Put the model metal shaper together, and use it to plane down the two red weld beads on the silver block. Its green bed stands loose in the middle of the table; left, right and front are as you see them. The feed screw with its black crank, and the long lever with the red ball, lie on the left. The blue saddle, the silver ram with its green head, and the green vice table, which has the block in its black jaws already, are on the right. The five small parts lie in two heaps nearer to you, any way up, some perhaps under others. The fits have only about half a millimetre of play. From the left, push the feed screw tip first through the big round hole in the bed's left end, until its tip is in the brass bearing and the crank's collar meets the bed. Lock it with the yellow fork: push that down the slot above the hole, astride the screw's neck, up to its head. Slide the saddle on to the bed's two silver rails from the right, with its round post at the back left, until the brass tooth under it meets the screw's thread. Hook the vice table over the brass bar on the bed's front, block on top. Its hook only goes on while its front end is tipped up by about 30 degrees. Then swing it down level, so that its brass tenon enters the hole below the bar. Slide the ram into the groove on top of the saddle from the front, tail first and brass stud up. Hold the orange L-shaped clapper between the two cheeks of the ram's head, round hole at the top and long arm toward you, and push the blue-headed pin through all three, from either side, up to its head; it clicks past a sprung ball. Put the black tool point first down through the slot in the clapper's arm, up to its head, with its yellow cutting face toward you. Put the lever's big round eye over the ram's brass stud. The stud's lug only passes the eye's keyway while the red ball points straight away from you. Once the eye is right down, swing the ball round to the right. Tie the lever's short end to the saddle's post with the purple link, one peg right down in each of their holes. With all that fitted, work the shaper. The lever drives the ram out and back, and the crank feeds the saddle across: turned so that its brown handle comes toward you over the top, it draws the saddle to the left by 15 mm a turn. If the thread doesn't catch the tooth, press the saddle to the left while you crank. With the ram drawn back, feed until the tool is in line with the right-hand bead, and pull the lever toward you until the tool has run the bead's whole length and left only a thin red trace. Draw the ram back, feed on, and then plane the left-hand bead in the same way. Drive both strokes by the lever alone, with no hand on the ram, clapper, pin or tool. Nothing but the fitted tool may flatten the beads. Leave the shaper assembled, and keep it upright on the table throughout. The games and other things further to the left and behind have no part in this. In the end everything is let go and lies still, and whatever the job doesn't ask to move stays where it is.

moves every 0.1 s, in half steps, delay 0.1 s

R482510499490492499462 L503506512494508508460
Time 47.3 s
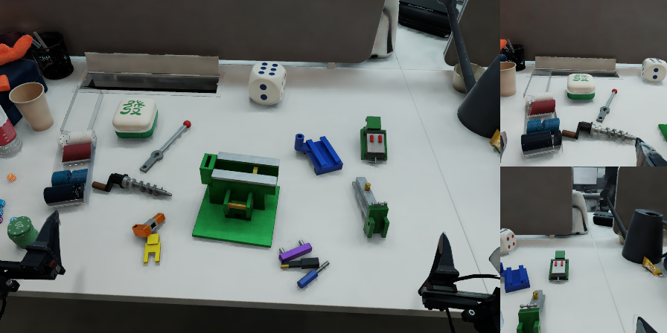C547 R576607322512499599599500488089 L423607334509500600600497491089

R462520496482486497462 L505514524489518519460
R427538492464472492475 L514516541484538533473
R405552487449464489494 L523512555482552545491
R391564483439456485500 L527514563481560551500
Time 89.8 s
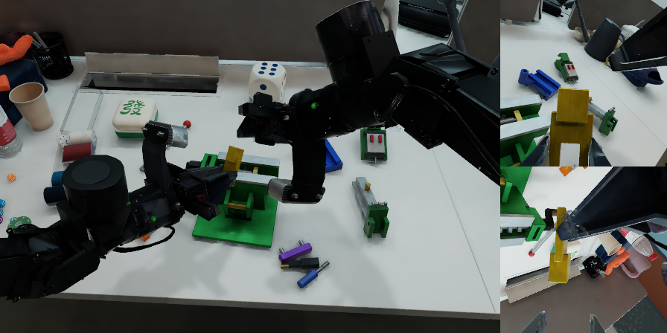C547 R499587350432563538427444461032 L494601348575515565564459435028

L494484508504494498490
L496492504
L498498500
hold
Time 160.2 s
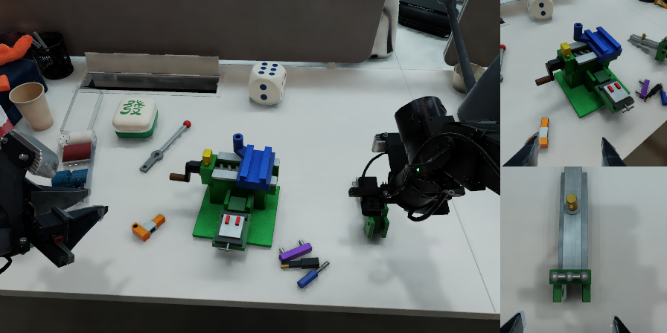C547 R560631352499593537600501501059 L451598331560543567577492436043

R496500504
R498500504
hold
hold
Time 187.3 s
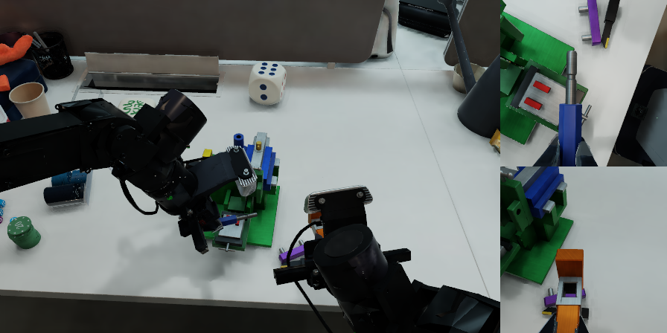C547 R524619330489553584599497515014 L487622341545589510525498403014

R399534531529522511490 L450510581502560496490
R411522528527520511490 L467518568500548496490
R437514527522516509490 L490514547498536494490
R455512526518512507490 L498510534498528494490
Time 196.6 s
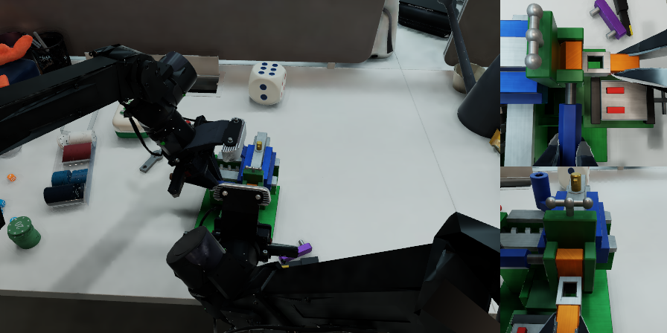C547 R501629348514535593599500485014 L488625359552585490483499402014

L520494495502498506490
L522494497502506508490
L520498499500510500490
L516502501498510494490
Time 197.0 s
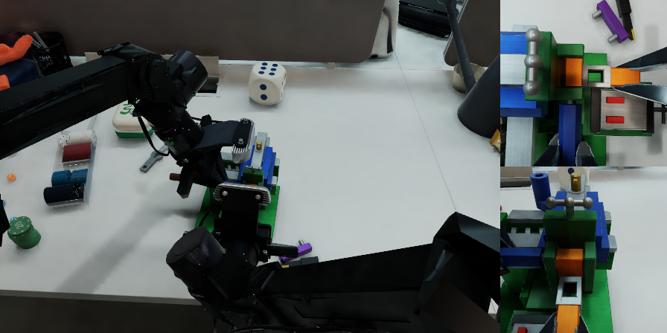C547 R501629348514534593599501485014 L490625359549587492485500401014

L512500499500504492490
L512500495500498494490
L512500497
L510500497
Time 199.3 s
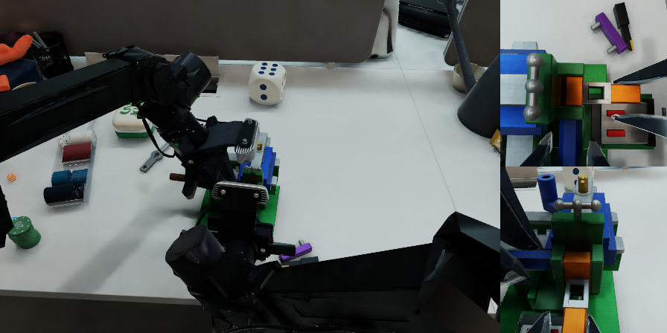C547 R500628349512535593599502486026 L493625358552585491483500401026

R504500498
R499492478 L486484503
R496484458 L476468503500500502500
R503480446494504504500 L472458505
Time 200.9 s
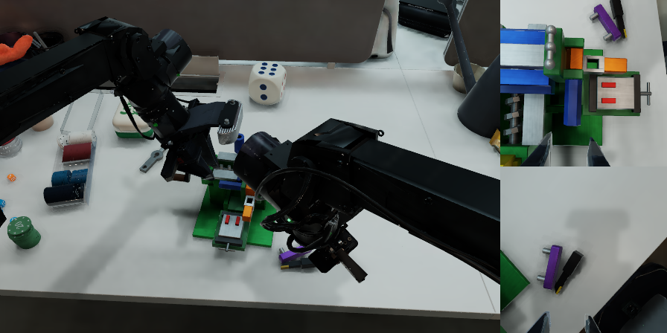C547 R527622329519594527555513417026 L486616359550586491484499401026

R519548511444546543500
R511554521446544541500
R507556528450544541500
R501546526458536534500
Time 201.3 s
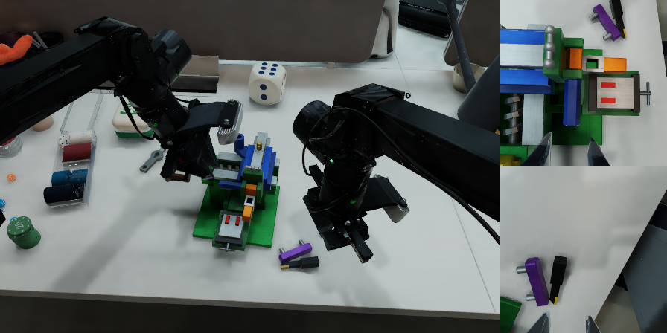C547 R532631334497600493526494404026 L486616359550586491484499401026

R499536520465528530500
R495522510475520521500
R492516502481514517500
R494506498487508511500
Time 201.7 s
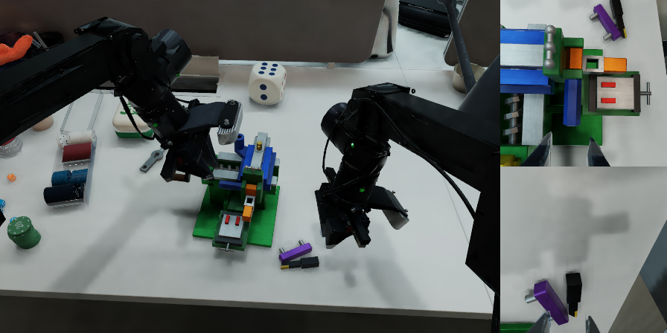C547 R533638340480595478512480403026 L486617359550586491484499401026

R494502494490504506500
R494498492494502504500
R494498492494502504500
R494498492494502504500
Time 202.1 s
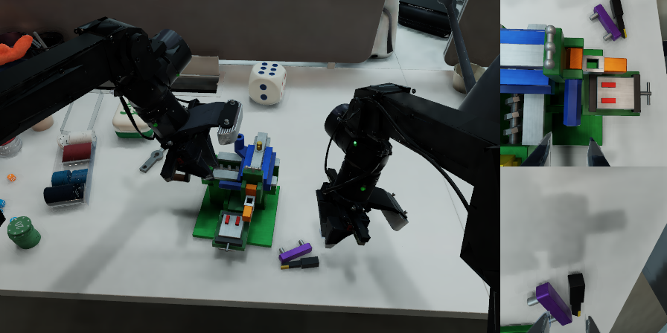C547 R533639340477594476510478403026 L486617359550586491484499401026

R496498492494502504500
R498498494
hold
hold
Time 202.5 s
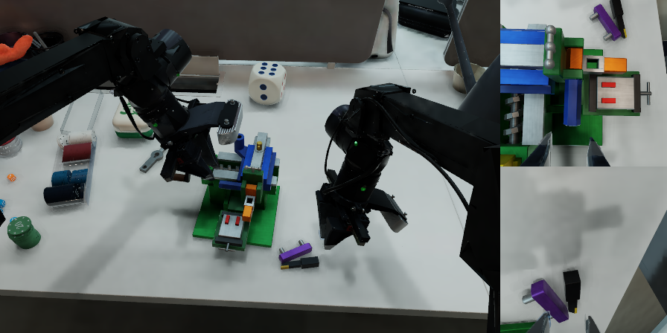C547 R532639339476593474510476403026 L486617359550586491484499401026

hold
hold
R492514494512502509496
R484528491525504519500
R478532497531506524500
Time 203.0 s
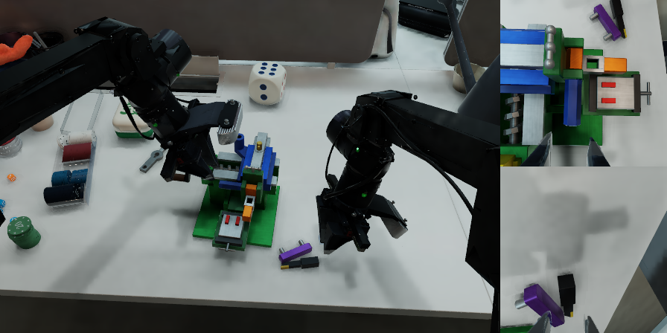C547 R532640338474593475510476403025 L486617359550586491484499401026

R476526507533506524500
R480522509527504521500
R482516509519502513500
R485514511510502507500
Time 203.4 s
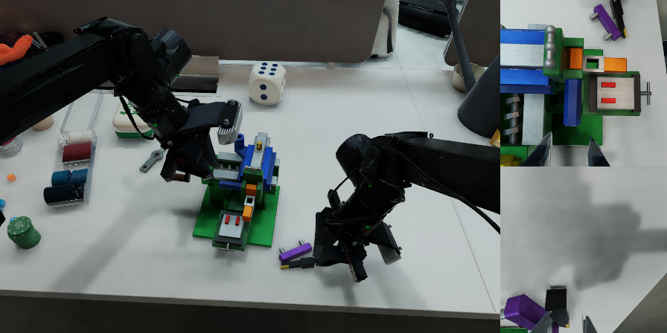C547 R529647335460591490508493401023 L486617359550586491484499401026

R486512509506500504500
R490512503
R490514501504500502500
R490516501
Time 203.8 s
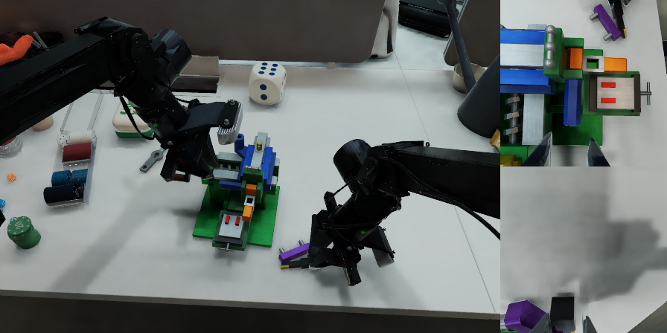C547 R527649336459591493508496400023 L486617359550586491484499401026

R490514503
R494508504504500502477
R496502502502500502477
R498500502502500502487
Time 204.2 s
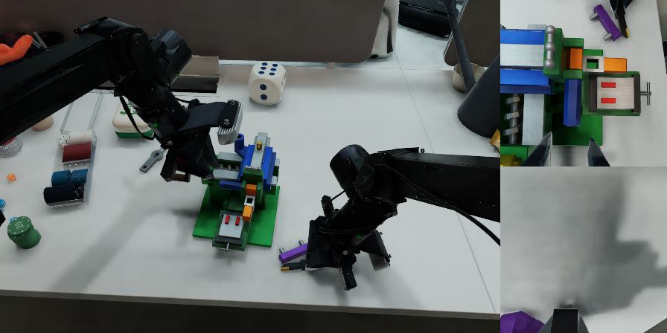C547 R526651335458591495508497400014 L486617359550586491484499401026

R498500502502500502487
R498500502502500502487
hold
hold
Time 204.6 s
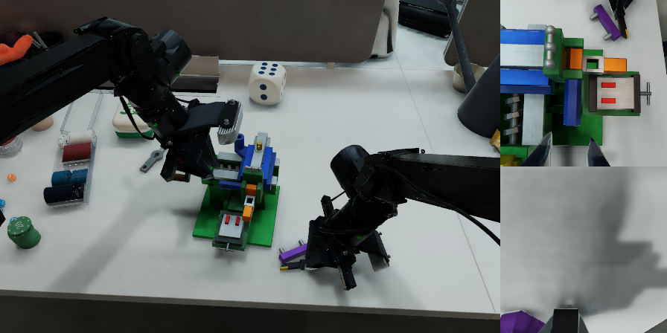C547 R526651336457590495507498400014 L486617359550586491484499401026

hold
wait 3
R500478500
R500458500
R516452495500500502490
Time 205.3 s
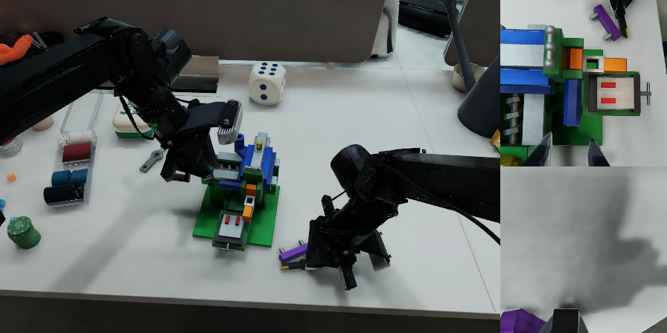C547 R526650336458590495507498400014 L486617359550586491484499401026

R531462488500500506490
R551488479499500510490
R559506473499498512490
R549510478499496512490
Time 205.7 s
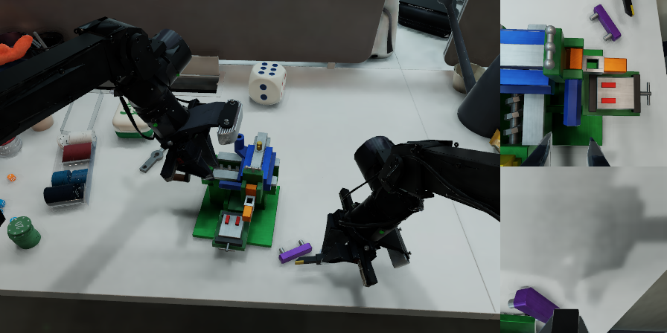C547 R533645334455589496505499400014 L486617359550586491484499401026

R533504486503496510490
R510496494502496508490
R500494498500496506490
R494494500
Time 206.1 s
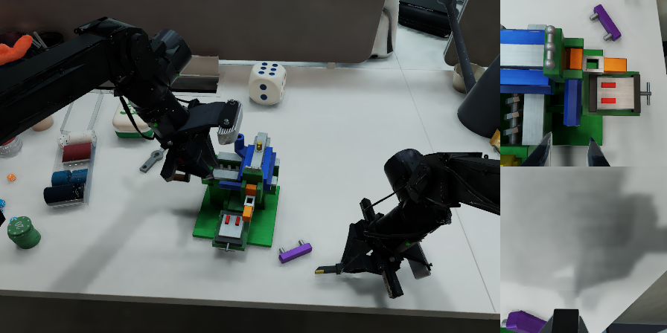C547 R540647331452588496506499400014 L486617359550586491484499401026

R496494500
R496496498
R496496498
R496496498
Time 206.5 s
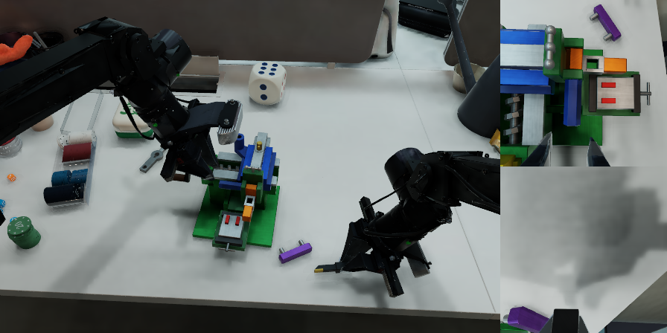C547 R540646332451587496507500400014 L486617359550586491484499401026

hold
hold
hold
hold
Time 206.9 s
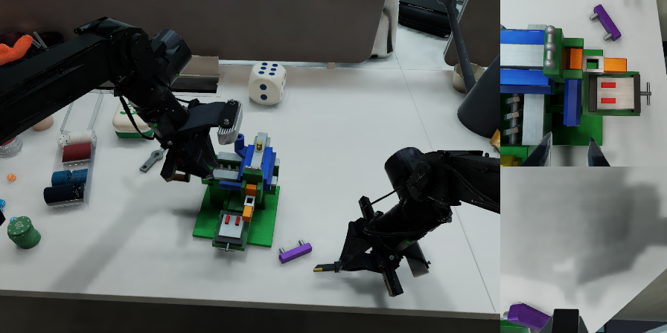C547 R539646332450587496507500400014 L486617359550586491484499401026

R500510500
R500516500
R500520500
R500512502
R500512502
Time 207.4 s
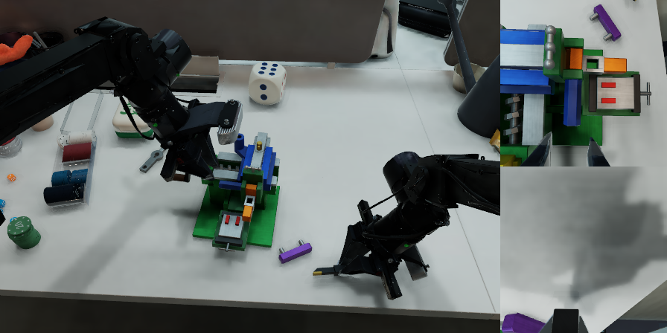C547 R539648331450587495507498400014 L486617359550586491484499401026

R502514500
R502518500
R500514500
R500508502502500502514
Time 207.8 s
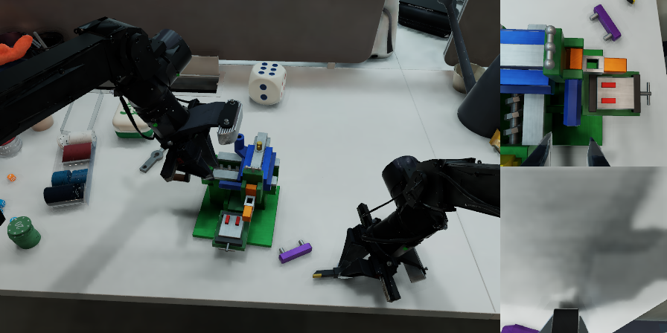C547 R539651331450587495507498400014 L486617359550586491484499401026

R500504500502500502513
R500502500500500500511
hold
hold
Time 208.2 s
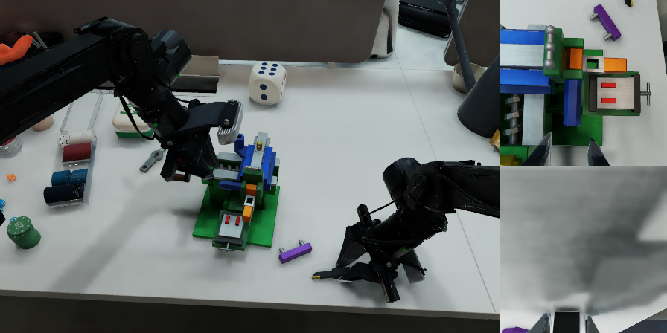C547 R539651331449586496507499400026 L486617359550586491484499401026

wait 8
R514478501 L517486489500496502506
R528454503 L535470478500494504506
R544430502 L568454457500490508500
R550420497 L585448442499484512500
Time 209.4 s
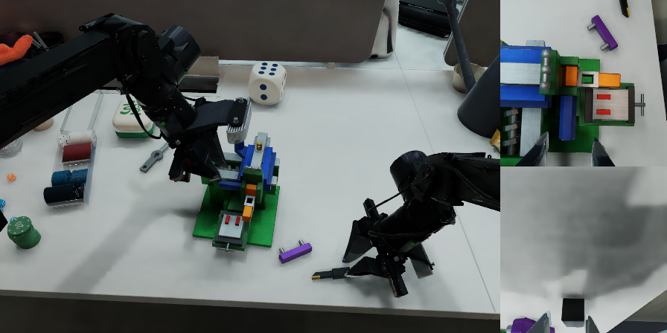C547 R542648332451587496507499400026 L489614358550586492485499401031

R558422493 L601484431499480516500
R562426491 L605522431497476518500
R550442489 L595570443499476518500
R534456490 L590594455501476514500
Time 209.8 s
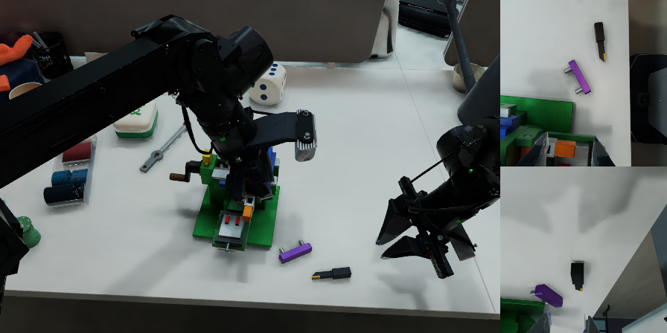C547 R554634333451587496506499400026 L511610342543590496493498400031

R514476493 L574610468503478512500
R504486498 L569610475503482510500
R498492500 L553594483504486506500
R498492502 L544578490504488504500
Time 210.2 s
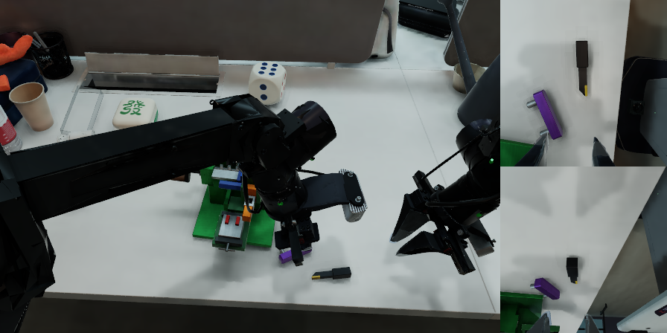C547 R558630332451587495507499400026 L524630333536593498503497400031

R498494500 L530552496504490504500
R498494500 L522538499504492504500
R498494500 L510524501504496504500
R498496500 L504514504
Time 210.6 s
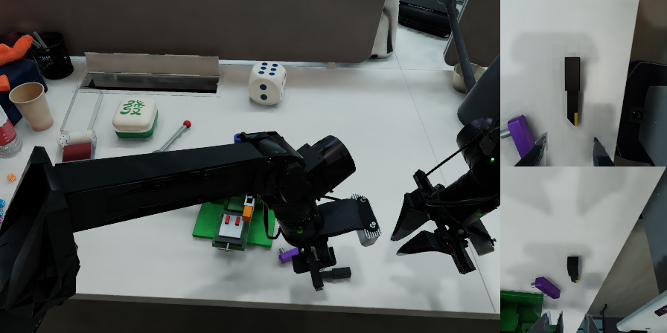C547 R558630332451587496507499400026 L529639331535594500507498400031

L500508506
L500508506
L500508504
L500508504
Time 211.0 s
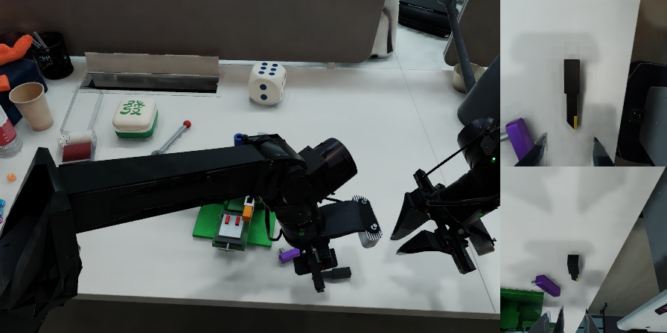C547 R557629332450586496507499400026 L530639331535594501507498400031

L500504504
hold
hold
hold
